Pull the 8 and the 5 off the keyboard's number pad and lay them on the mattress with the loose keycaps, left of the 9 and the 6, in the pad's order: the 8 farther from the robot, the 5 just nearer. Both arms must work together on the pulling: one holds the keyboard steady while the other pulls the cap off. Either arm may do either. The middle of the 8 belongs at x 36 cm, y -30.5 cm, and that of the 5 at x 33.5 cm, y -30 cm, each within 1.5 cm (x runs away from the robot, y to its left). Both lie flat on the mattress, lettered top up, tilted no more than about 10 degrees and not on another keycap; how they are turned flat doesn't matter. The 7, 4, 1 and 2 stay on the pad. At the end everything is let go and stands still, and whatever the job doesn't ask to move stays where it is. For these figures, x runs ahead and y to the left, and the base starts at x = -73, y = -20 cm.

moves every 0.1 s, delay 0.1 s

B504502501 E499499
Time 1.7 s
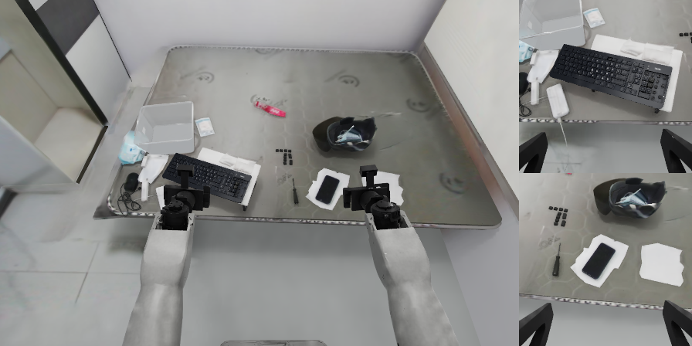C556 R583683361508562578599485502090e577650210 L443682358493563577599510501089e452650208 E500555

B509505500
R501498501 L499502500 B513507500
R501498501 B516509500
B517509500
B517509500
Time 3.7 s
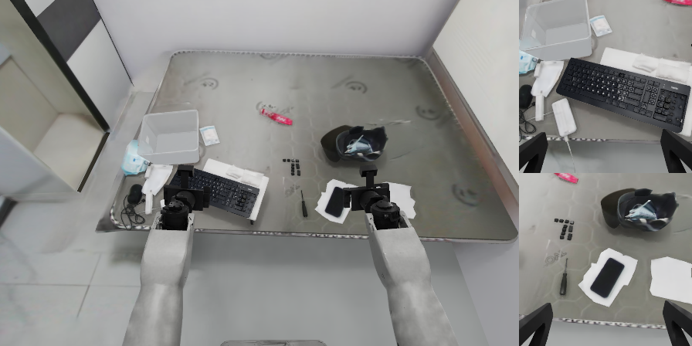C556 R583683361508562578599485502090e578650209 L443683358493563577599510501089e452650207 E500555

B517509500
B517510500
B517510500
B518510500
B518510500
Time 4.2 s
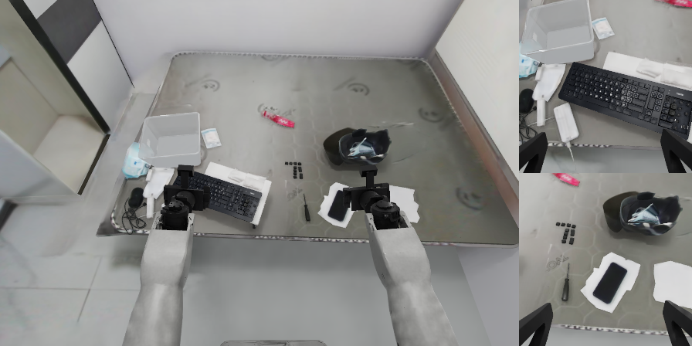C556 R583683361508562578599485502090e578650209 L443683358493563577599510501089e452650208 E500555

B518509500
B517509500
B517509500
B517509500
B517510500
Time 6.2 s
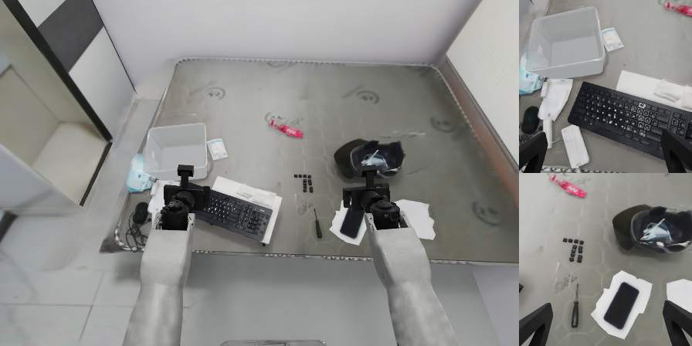C556 R583683361508562578599485502090e578650209 L443683358493563577599510501089e452650208 E500555

B517510500
B518509500
B518509500
B518509500
B517510500
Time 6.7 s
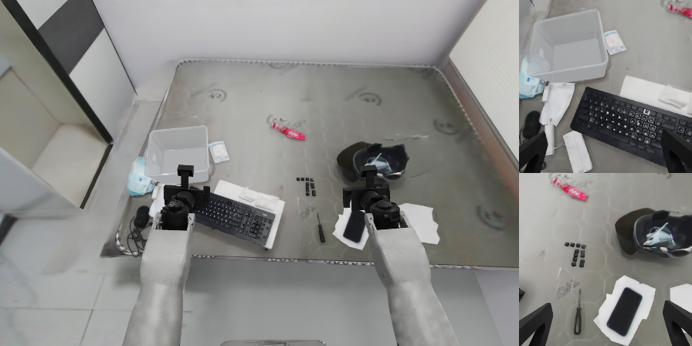C556 R583683361508562578599485502090e578650209 L443683358493563577599510501089e452650208 E500555

B517510500
B517510500
B517509500
B517509500
B517509500
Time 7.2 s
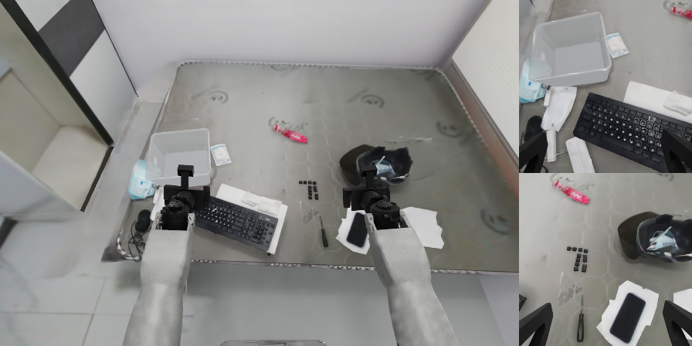C556 R583683361508562578599485502090e578650209 L443683358493563577599510501089e452650208 E500555

B518510500
B518510500
B518510500
B518510500
B517509500
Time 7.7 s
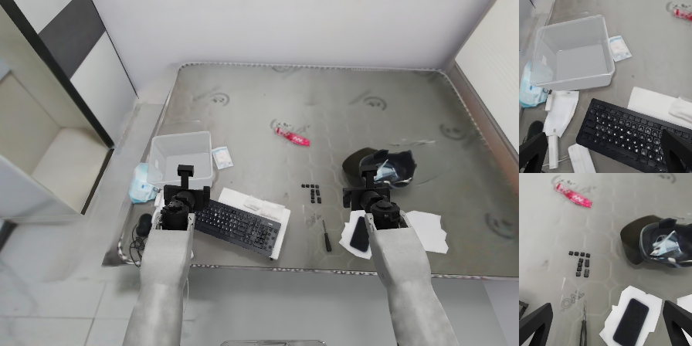C556 R583683361508562578599485502090e578650209 L443683358493563577599510501089e452650208 E500555

B517509500
B517509500
B517510500
B517510500
B518510500
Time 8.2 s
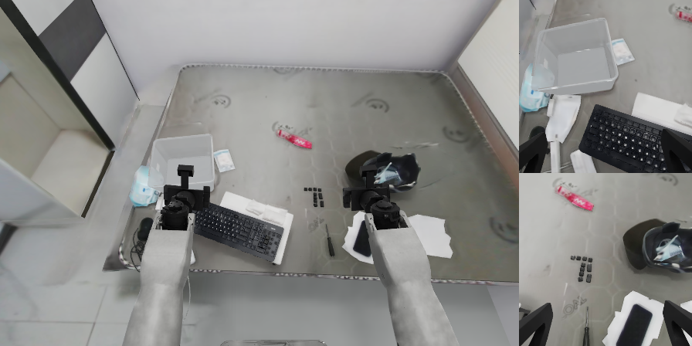C556 R583683361508562578599485502090e578650209 L443683358493563577599510501089e452650208 E500555

B518510500
B518509500
B517509500
B517509500
B517509500
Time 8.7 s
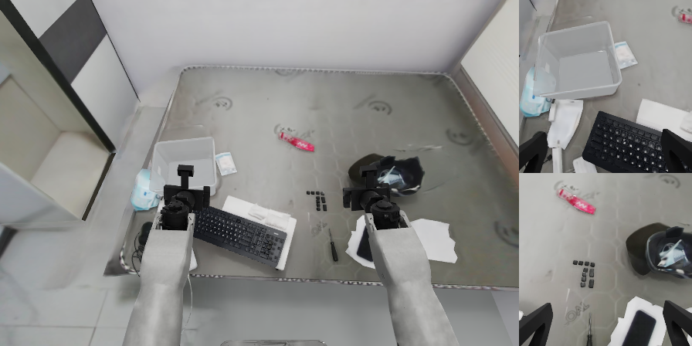C556 R583683361508562578599485502090e578650209 L443683358493563577599510501089e452650208 E500555

B517510500
B518510500
B518510500
B518510500
B517509500
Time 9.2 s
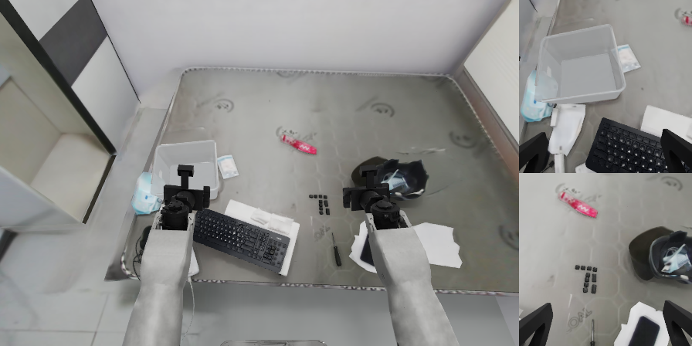C556 R583683361508562578599485502090e578650209 L443683358493563577599510501089e452650208 E500555

B517509500
B517509500
B517509500
B517510500
B518510500
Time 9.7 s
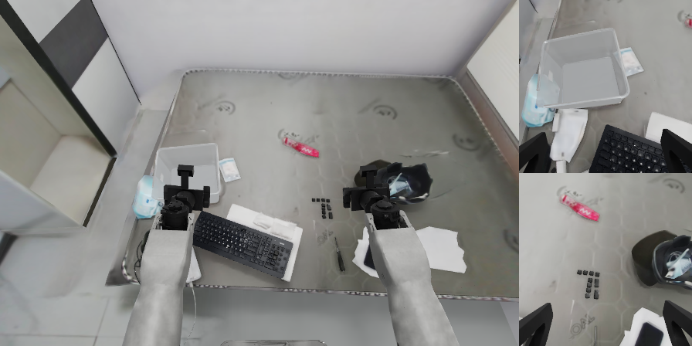C556 R583683361508562578599485502090e578650209 L443683358493563577599510501089e452650208 E500555

B518510500
B518510500
B517509500
B517509500
B517509500
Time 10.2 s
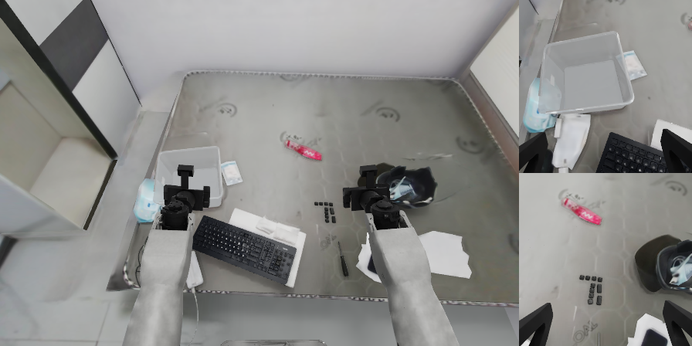C556 R583683361508562578599485502090e578650209 L443683358493563577599510501089e452650208 E500555

B517510500
B518510500
B518510500
B518510500
B517509500
